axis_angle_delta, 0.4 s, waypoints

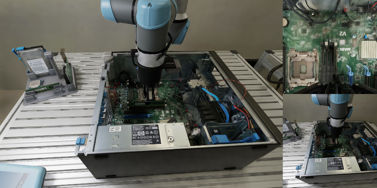R 412 -32 67, 1 -1 -100, 100 -1 1, 2. Camera 761 -85 469, -69 6 -72, 7 100 1

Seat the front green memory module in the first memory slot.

position: 0.0 0.0 -0.7; rotation: 0.62 0.63 -0.47 0.1; gripper: 0.0
